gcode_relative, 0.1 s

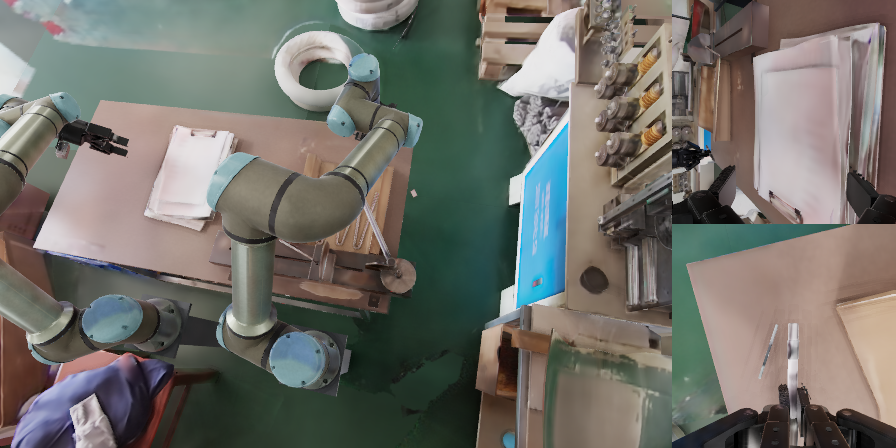R 688 -275 50, -1 0 -100, -97 24 1, 9. L 486 434 158, 3 -81 -58, -2 58 -81, 87. Camera 40 -428 1130, 30 17 -94, 20 -97 -11

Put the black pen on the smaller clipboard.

T1 G91 G1 X-0.4 Y0.1 Z5.6 A0.0 B0.0 C0.0 S0.0
T2 G91 G1 X-0.5 Y4.0 Z3.0 A0.0 B0.0 C0.0 S87.6
